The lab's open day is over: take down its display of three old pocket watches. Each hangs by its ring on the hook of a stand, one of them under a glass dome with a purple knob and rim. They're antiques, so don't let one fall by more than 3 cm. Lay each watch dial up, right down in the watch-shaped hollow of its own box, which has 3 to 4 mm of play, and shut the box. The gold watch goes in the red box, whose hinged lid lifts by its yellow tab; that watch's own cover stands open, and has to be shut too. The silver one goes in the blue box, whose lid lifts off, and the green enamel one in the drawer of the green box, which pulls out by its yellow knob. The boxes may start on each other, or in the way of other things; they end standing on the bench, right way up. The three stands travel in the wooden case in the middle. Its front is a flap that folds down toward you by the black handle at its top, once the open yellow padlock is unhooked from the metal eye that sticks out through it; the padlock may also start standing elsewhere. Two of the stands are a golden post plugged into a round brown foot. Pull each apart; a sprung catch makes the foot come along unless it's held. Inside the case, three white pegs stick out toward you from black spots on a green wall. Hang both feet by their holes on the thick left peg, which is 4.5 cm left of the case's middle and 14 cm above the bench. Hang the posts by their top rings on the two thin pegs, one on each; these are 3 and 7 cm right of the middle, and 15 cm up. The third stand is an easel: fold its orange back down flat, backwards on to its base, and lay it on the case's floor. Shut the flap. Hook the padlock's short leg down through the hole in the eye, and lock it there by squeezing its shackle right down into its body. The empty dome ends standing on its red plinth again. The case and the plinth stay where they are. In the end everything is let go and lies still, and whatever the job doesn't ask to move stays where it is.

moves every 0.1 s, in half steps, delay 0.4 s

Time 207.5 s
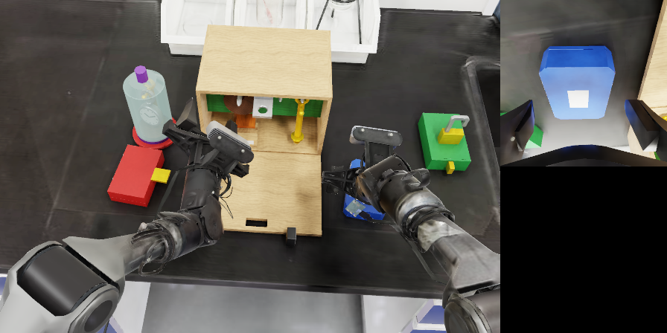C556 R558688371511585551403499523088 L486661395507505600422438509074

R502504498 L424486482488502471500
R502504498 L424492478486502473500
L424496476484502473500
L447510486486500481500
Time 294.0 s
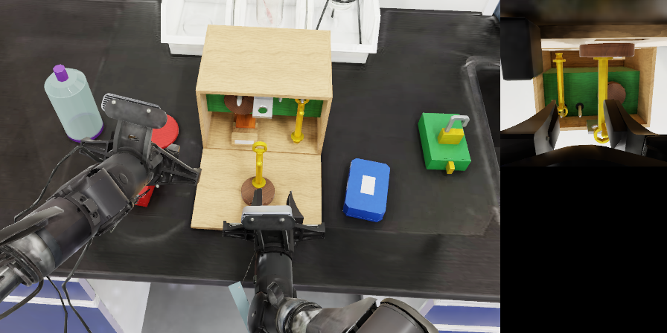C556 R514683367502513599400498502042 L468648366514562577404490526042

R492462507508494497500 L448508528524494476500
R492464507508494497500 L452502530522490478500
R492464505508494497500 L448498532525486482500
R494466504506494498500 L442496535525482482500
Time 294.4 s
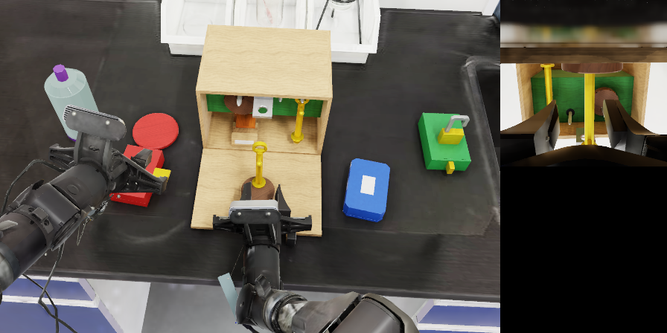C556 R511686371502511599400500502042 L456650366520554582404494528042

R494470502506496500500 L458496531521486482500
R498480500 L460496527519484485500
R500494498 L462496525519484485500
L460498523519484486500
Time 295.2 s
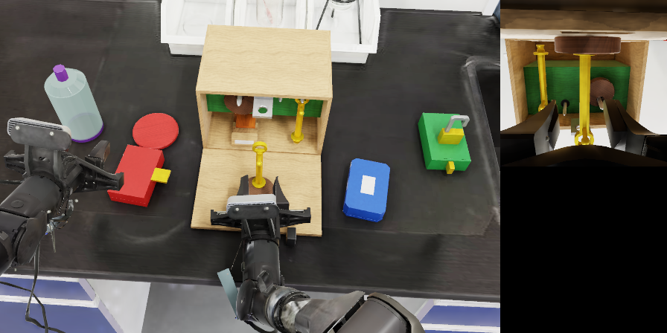C556 R509681372499508600400501499042 L441649369515540590402496518042

L473496520515488489500
L471496520515488489500
L473496520515488489500
L477498520513488489500
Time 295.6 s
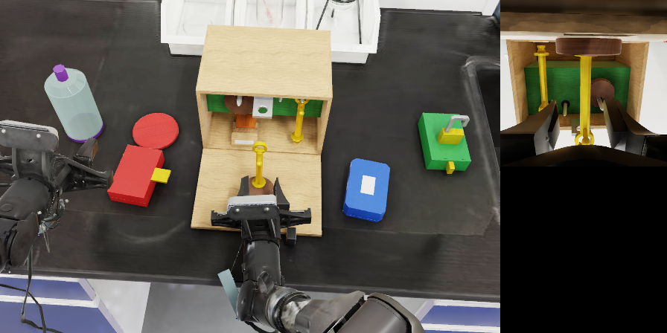C556 R510682372499508600400501499042 L437648369512537592401495515042

L483500519511490489500
L487500519509492489500
L487502519509492487500
L489502519509492487500
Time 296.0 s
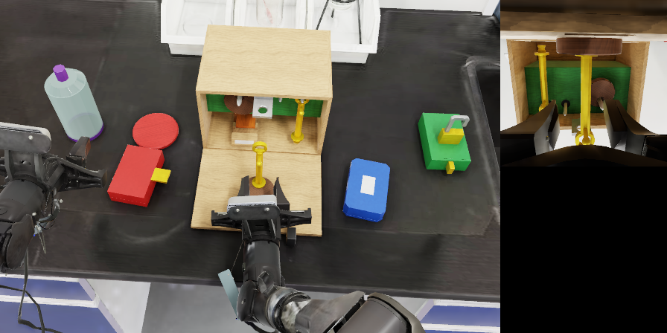C556 R510682372499508600400501499042 L435648370510535593401495513042

L491502519509492489500
L491500517509494491500
L493498513508496493500
L497494508508498495500
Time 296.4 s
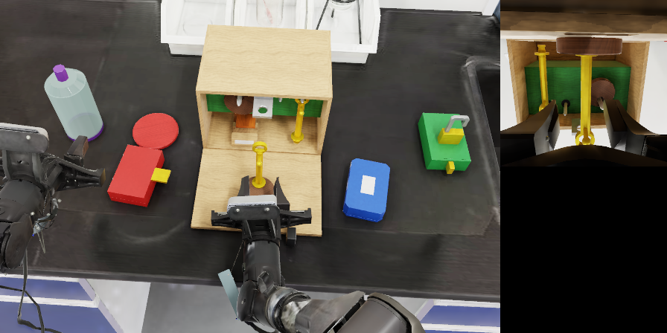C556 R510682372499508600400501499042 L434648370509534594401495512042

L500494504
L500496502
hold
hold
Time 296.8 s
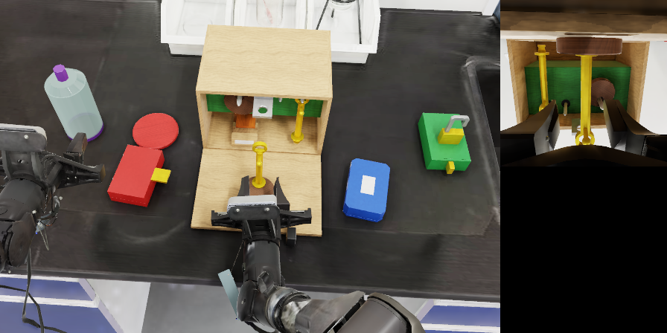C556 R510682372499508600400501499042 L433648372508531595400499509042

hold
R501500508500486500500
R503500514500472500500
R500502532500470502500
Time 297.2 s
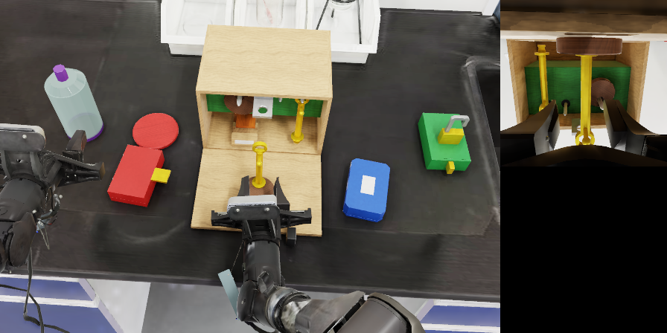C556 R510682372499508600400501499042 L433648372508529595400499508042

R494504549498474502500
R490506547498484502500
R487508543498492502500
R492512527
R495514514
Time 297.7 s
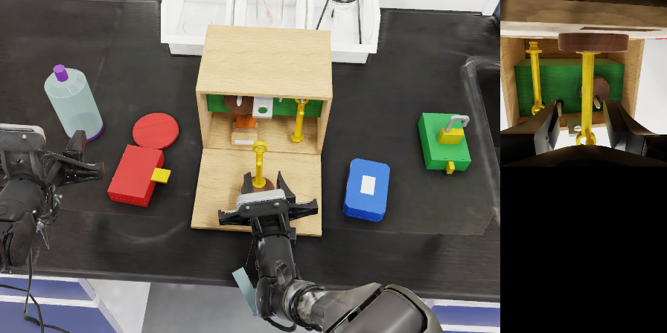C556 R510680376486507599401501486042 L433648372508529595400500508042

R499512508
R501508508
R500508506496502500460
R500508506496502500460
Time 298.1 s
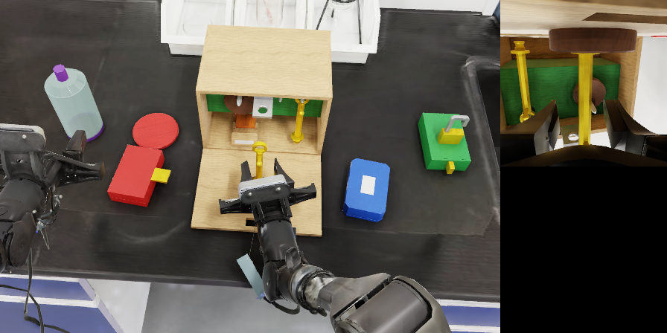C556 R509681381482506598402501482042 L433648372508529595400500508042

R500508506498500500473
R502506504498502500490
R504504502498502500490
R504504502498502500490
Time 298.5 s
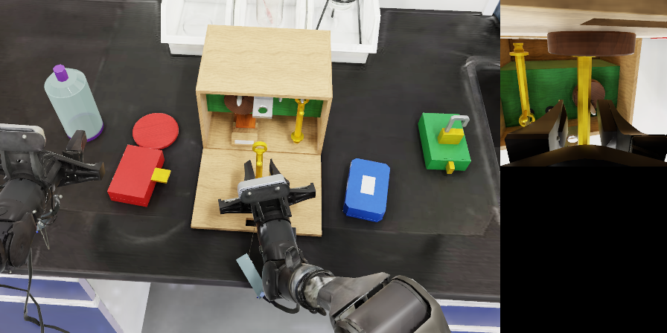C556 R508681381482507598402500482011 L433648372508529595400500508042

R504504500
R502504500
R502504500
R502504500
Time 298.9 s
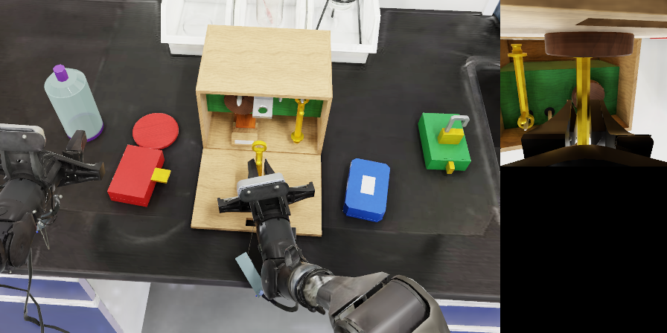C556 R508681381482507598402500482012 L433648372508529595400500508042

R502484500
R502466498
R510452499490502507490
R518438501481502515490
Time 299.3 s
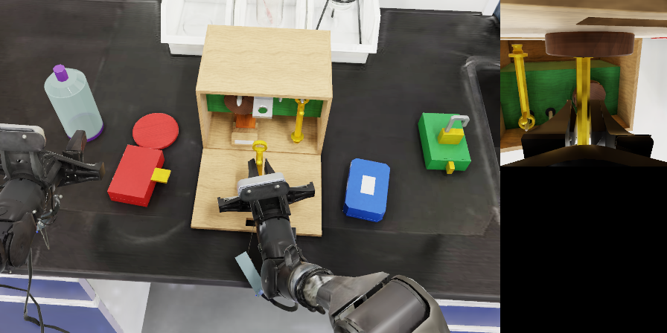C556 R508681382482507598402499482012 L433648372508529595400500508042

R520434498474504526490
R520434496472504532490
R518442495473502534490
R515450491471502536490
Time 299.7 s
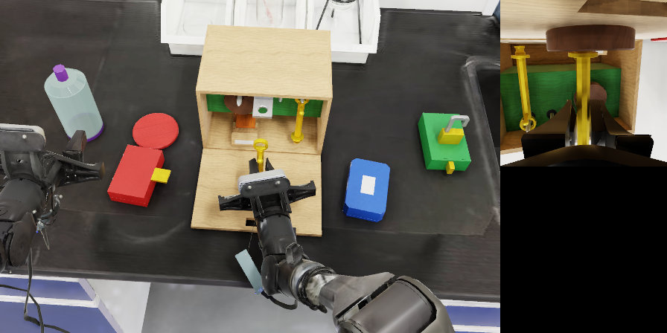C556 R510680381483515597401496483012 L433648372508529595400499508042

R515456491471502538490
R517460491471504538490
R517460491471504538490
R517458491473502540490
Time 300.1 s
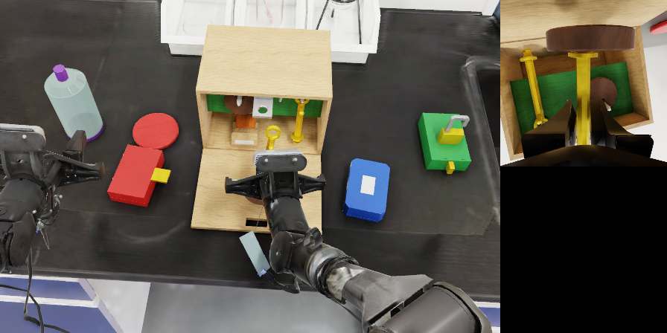C556 R513674381482530594403478489012 L433648372508529595400499508042

R515454491473502542490
R513452489473502544490
R507454489477500538490 L530498496502508502506
R503456488481500534490 L562498491506514504506
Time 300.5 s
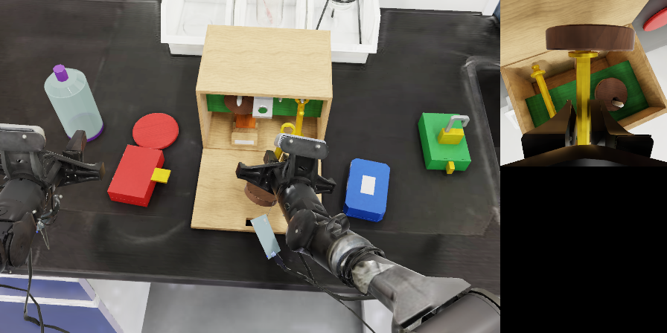C556 R516673379479543588408460498012 L433648372508529595400499508042

R499458488484498531490 L583496488508520503500
R495462488490498525490 L569496491508518503500
R493458488488498525490 L567496489508516501507
R493456487488496527490 L573496484510518501507
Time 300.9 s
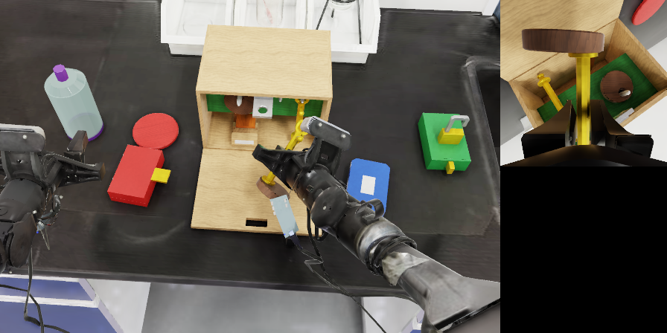C556 R519669378473551582418443508012 L434648372509529595400499510046

R493452483484496531490 L589494479512522503500
R491458485490494525490 L563494483508516501500
R489458483488496527490 L563494481508516501506
R488454479488494529490 L566494477510518501506
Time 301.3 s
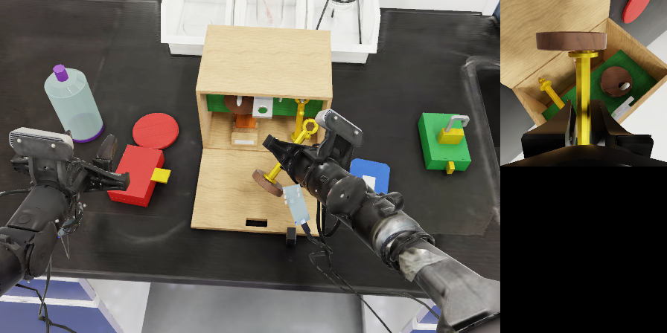C556 R521666376467554578427433515012 L448648370520525595402497522054

R488450475485492533490 L582494470512522501500
R484456479488492527490 L560494477510516501500
R482456475488492529490 L562494473510516501507
R480456471484492531490 L568492467510518501507
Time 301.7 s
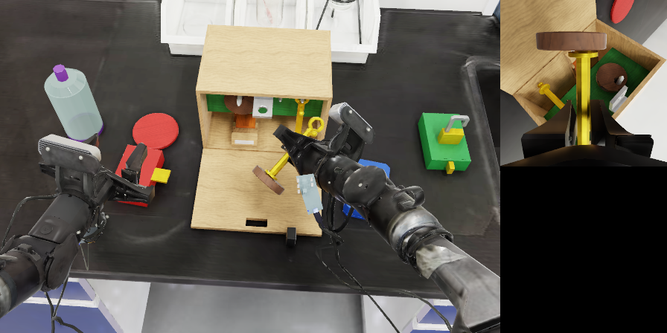C556 R522662375461555574435427520012 L459647366530521593405495531060

R479452465483490535490 L579492460512522501500
R480458469486490529490 L556494472508516501500
R477458466484490529490 L556494468510514499506
R475458460483488533490 L561494459510518499506
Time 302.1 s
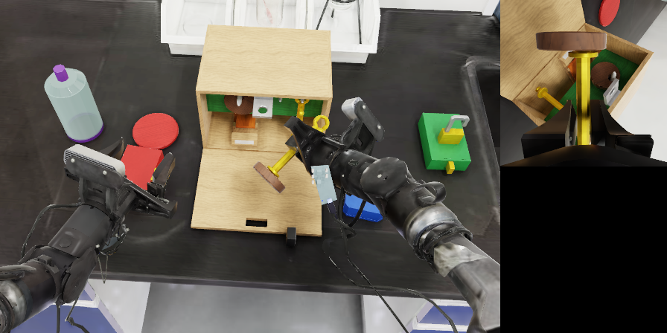C556 R523658373455554571443421524012 L470646362540516590409493541066

R472456454479488538490 L574494450512522499500
R473460460484488531490 L551494464508514499500
R471464456482488531490 L551492460510516499507
R470468450479486534490 L555494454510516499507
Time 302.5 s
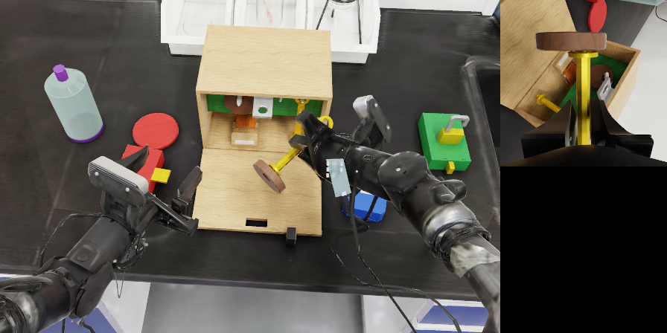C556 R523655370448554567451418529012 L480646356549512586414491550072

R470470444475484536490 L560492447512518499500
R470474448478486532490 L549494458510514499500
R470474450480486530490 L537494465508512499507
R470474452480486530490 L532496467506510498507
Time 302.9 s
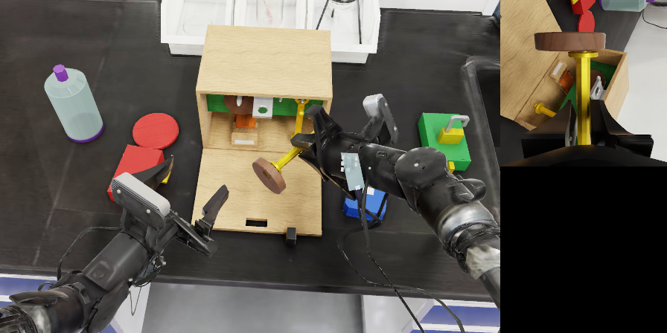C556 R523650368442552563460415533012 L490645349557508582419489558079

R470474454480486530490 L528496470506510498500
R469474456482486527490 L526496472506508498500
R469476460484488525490 L520496478506506498500
R469476462486488525490 L519498481504506500500
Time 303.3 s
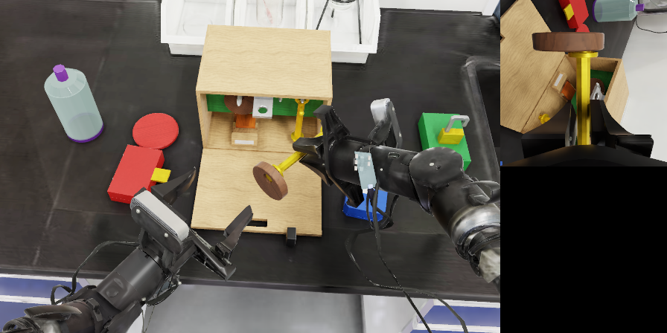C556 R523649364437551559465414538012 L497644343564504577424487564083

R469478464486488523490 L513498485
R469478464486488523490 L513498485502504500500
R469478464486488523490 L513498485
R469476464488488523490 L511496485504504498500
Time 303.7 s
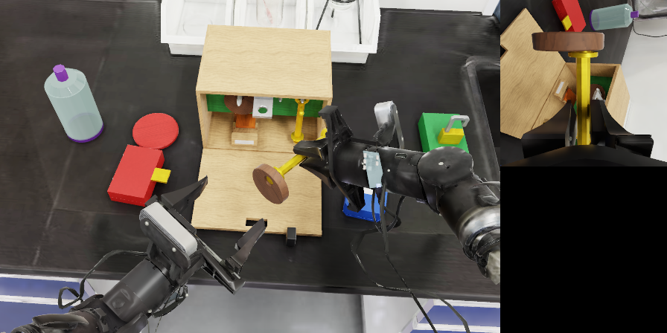C556 R523647361434551556469414541012 L501644338568501573428486568085

R471478466488488523490 L507496489
R471480468490488521490 L504498496
R470480470490488521490
R470480472492490521490
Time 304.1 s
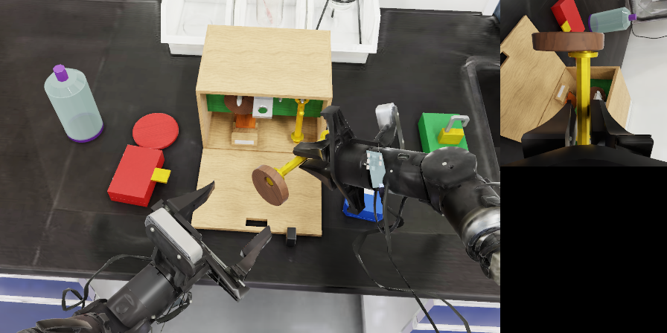C556 R523647360432550554471415543012 L503644336570501571430485570085

R470480472491490519490
R470480472491490519490
R474482476493490517490
R478488480493490513490
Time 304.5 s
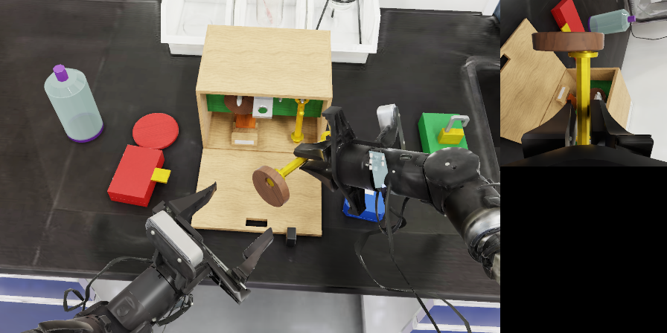C556 R523647359432550553472415544012 L504643336570500571430485570085

R485494485495492508490
R491498491498496504490
R496500498
R500500500
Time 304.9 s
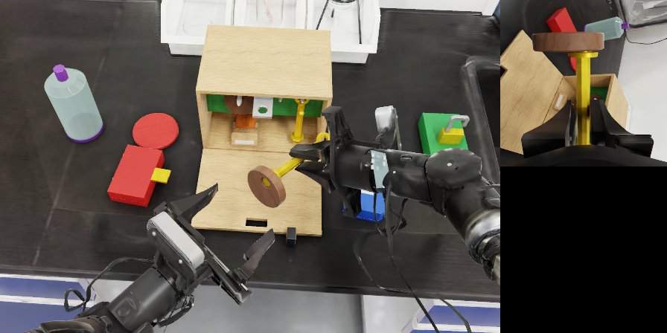C556 R520644357427546550477414545012 L504643335571499571430485570085

hold
hold
hold
hold
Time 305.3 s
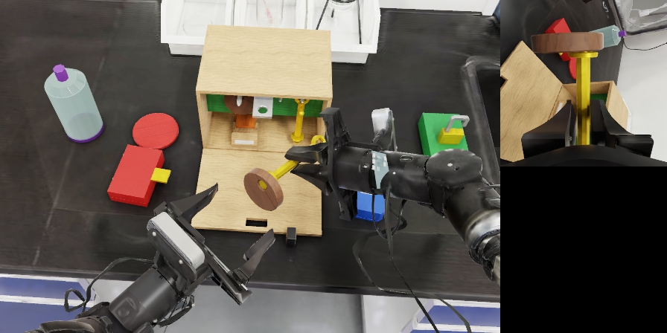C556 R519644356425545549478414546012 L504643335571499571430485570085

hold
hold
hold
hold
hold
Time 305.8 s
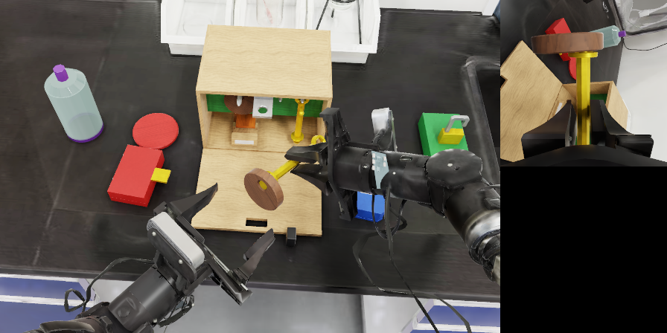C556 R519644356425546549477414546012 L504643335571499571430485570085

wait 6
L496500502511500511500
L494500502522502520500
L492500505528504528500
L494500502533506532500
L496502500533506532500
L496502498535506531500
L513500511524504520500
L528498524513504511500
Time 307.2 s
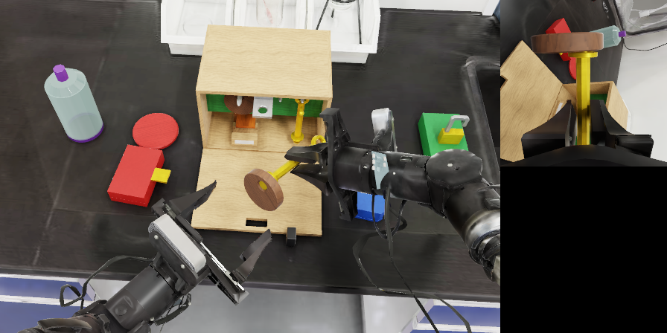C556 R519644356425546549477414546012 L503643336572499569434468568085

L539494535
L541488539
L535492531
L528492524
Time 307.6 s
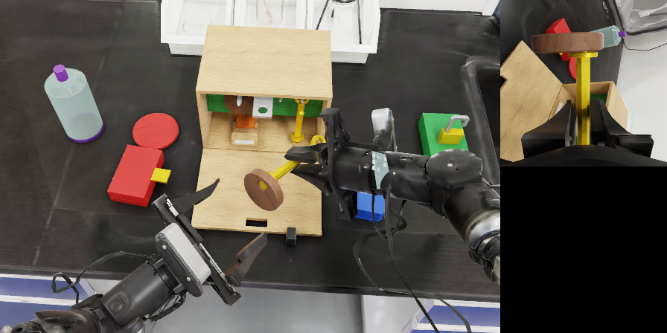C556 R519644356425546549477414546012 L504644337574499567442450564085

L517492515
L509490509
L504490506
L502488504
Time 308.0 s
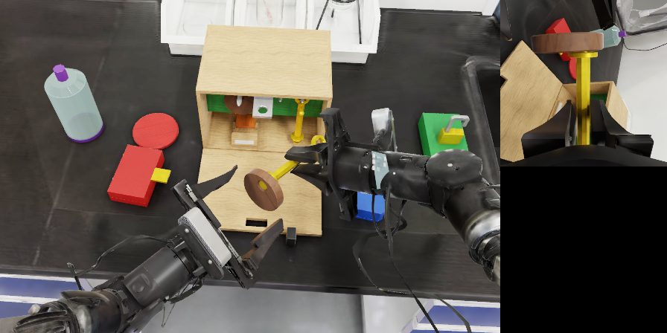C556 R519644356425546549477414546012 L510644342575499566442450565085

L502488504500498498460
L500490504500498498460
L498492502500498498460
L502492498502500500460
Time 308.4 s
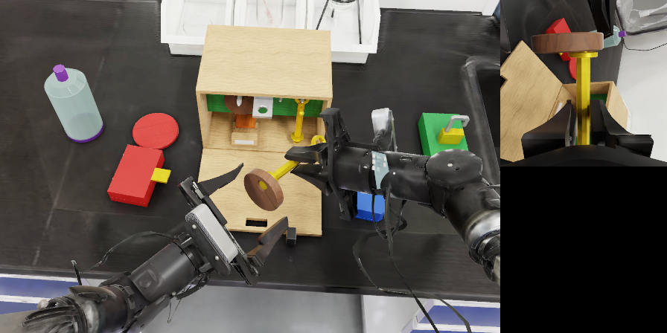C556 R519644356425546549477414546012 L511645343575500566443450565085

L500494498502500500460
L500494498502500500460
L500494498
L500494498
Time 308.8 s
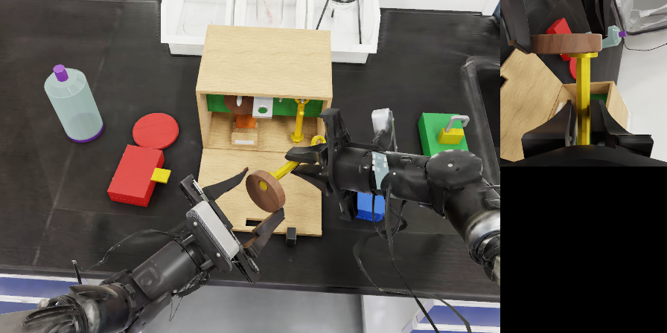C556 R519644356425546549477414546011 L511644343574500567442450565063

L500494498
L500496500
hold
hold
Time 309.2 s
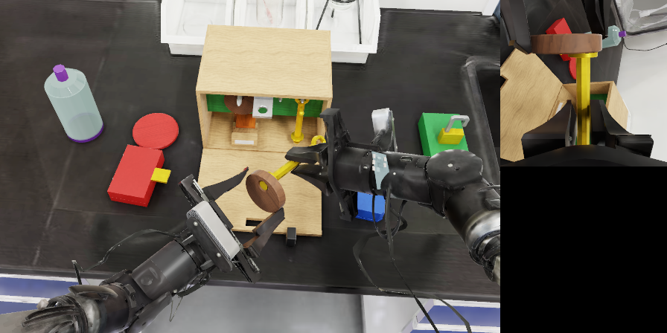C556 R519644356425546549477414546011 L511644343574500567442450564063

R507504508500504498490
R513506515500506496490
R520506521502510496490 L498496500509502507490
R524506526504512496490 L494494500517504517490
R528506530504514494490 L492496501524504524490
R530508530506514494490 L492496501526506526490
R533508534506514494490 L494496500522504522490
R539508537505516492490 L498496496507502508490
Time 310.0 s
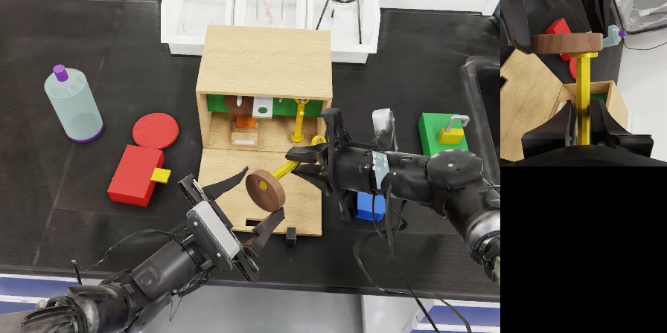C556 R520644356426546549478414546012 L511644343575500567444447563063

R541510537505518492490 L502498494495500492490
R539510535505516492490 L503498492487500485490
R526512522504510494490 L500502494487500487490
R513512513502504494490 L494504498481496481490
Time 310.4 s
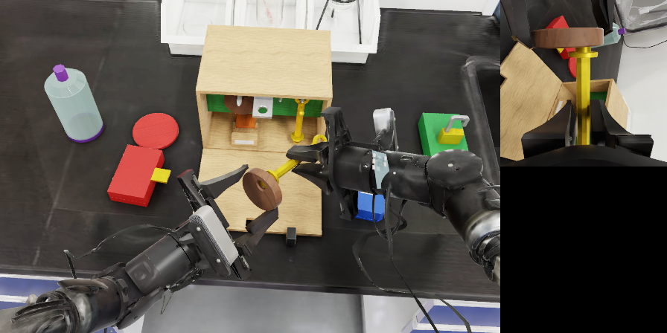C556 R520644357427546550478414546012 L509644344576502565452434558063

R509512509 L492504499476494476490
R509512507 L492504499480494477490
R509512507 L492502501487496485490
R509512507 L492504503493496492490
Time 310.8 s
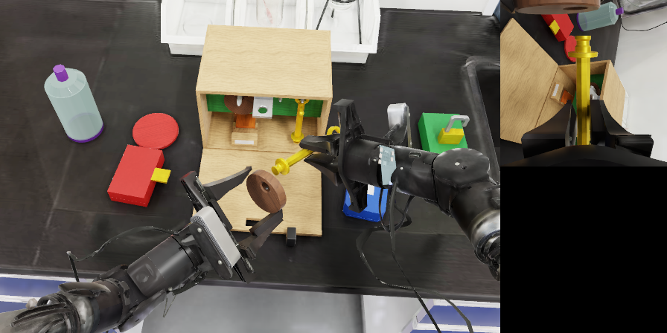C556 R525644361432546557480413546012 L511643342577501564450439561063

R507510508 L494506502
R506510506 L494506500
R504506504 L494506500
L494506500
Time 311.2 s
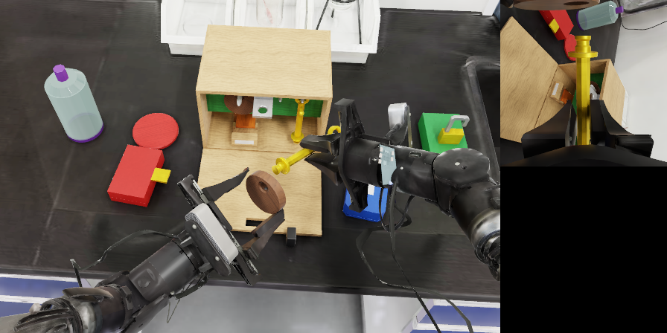C556 R525644362432546558481413546012 L511643342575499566443448564063

L496502500
hold
hold
hold
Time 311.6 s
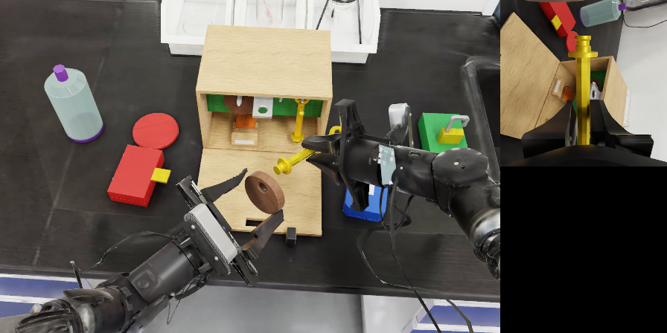C556 R526645362433547558479414546012 L510643342575499566442449564063

R495510514507502491490 L482498527502488498490
R492520529513506481490 L464498553502478498490
R487526537518506477490 L455496568502470498490
R487526541520508472490 L448498576504466498490
R485526539522506470490 L444498577504464498490
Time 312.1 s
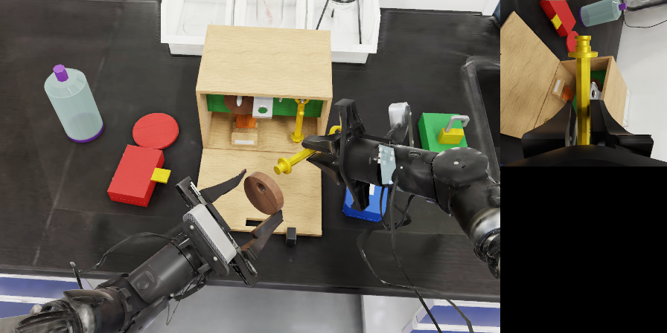C556 R526645363434547558478414545012 L510643342574499567441450564063

R489520537520506470490 L447500570504466498490
R493520535522506468490 L445498568504466500490
R497520534524506468490 L441496569504466500490
R498516532522504468490 L445494562504468500490
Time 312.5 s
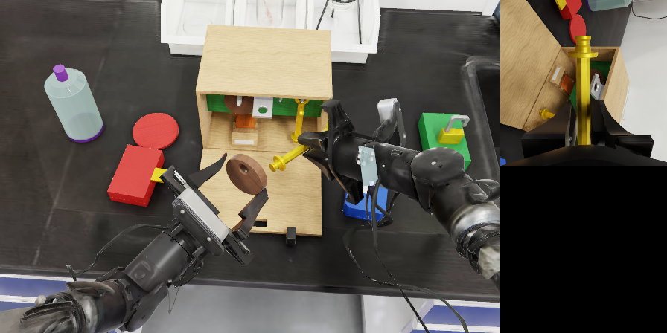C556 R524651369442550565468413539012 L502644353561497579430452553063

R502516532523504466490 L443492565504466500490
R504514532523504466490 L443492565504466500490
R506510530523504466490 L448490558504470502490
R508508529525504464490 L446490558504468502490
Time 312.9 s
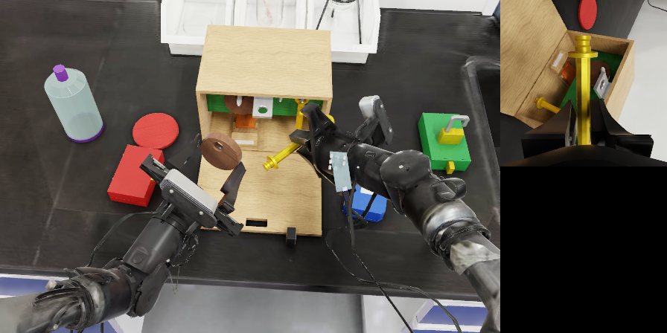C556 R523656374452552571456416532012 L492644363544497590420453537063

R508506529527502462490 L444488560506468502490
R510502527525502462490 L450486556506470502490
R510500527525502462490 L446488556504470502490
R510496529527502462490 L442488555504468502490
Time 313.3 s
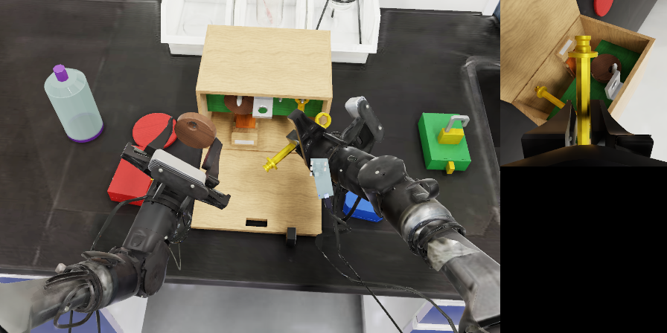C556 R523661378461552575444421526012 L482645373526496597414454521063

R508490527527502464490 L450488548502472502490
R508490527531500458490 L472488530502484504490
R506488530535500453490 L495486514504496504490
R506484532538500449490 L509484507504504506490
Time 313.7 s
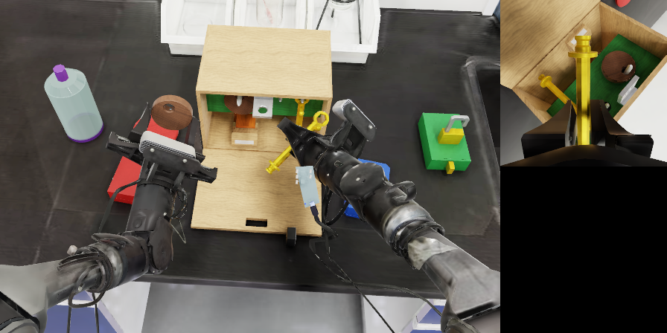C556 R524666382470552580432430520012 L472645382506495600411455503063

R505482534540500447490 L514482505504506506490
R504474532544502446490 L516482503504508506490
R502470532546502446490 L518482503504508506490
R500466528548502448490 L516484503504508506490
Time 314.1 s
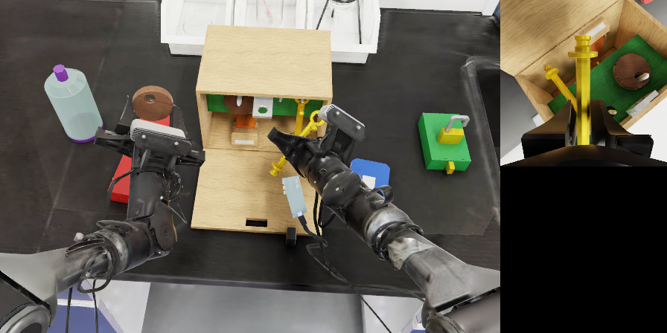C556 R525671385479549584419443513012 L466646386495496600411456494063

R496462528550500448490 L512488503502506504490
R492456525552500450490 L508492501
R488452521554500450490 L504496500
R480448524555498456490
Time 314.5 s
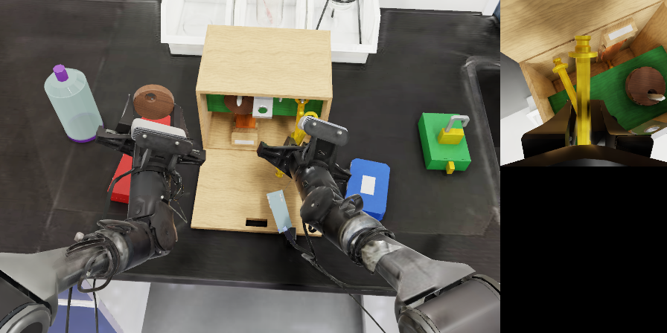C556 R525676388488543590408461507012 L467645386496495600411455494063

R476444524551496462490
R474436524548496470490 L498496498
R478440522537496479490
R481442519529496486490
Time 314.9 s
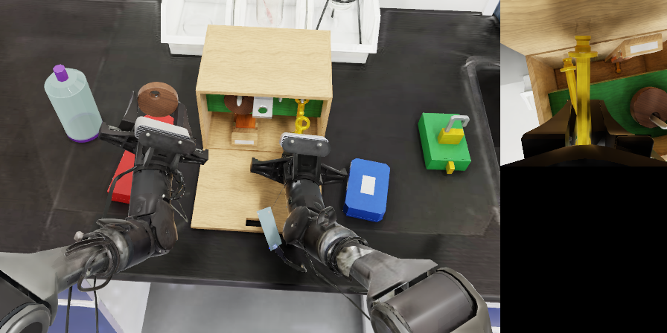C556 R525682391498529596401486502012 L468645387499494600411454496063

R483446517523494490490
R483448517521496492490
R485450517521496492490
R485452515519496492490
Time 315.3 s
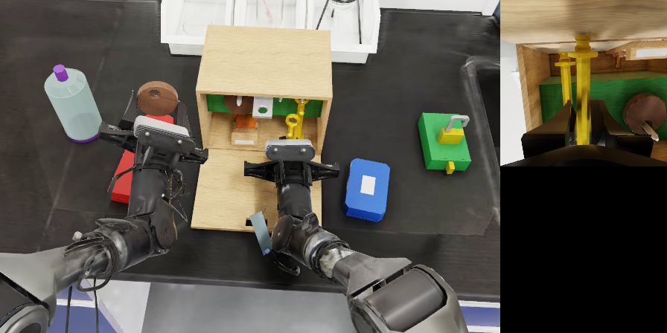C556 R523682395499519598400495500012 L468644386499494600411454496063

R489452511517496493490
R492452505518496495490
R494452502518496495490
R494452502518496495490
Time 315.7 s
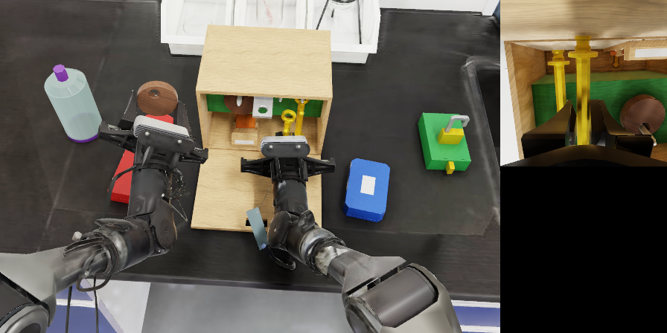C556 R521681398499517599400496499012 L468644386499494600411454496063

R494452502518496495490
R494452502518496495490
R496456500516498495490
R498458500514500497490
